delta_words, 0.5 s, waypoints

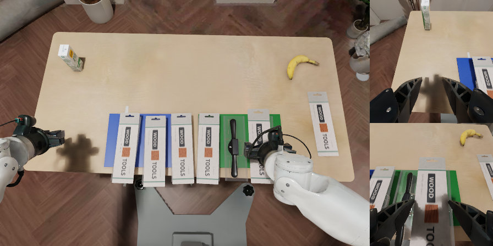R 241 764 154, 2 86 50, 100 -1 -2, 73. L -427 714 187, 1 86 50, 100 0 -1, 42. Camera 854, -1 96 29, 100 1 0

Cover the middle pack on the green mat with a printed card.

R left 54 down 7 near 1 tipaway 0 close 7 L right 0 open 1
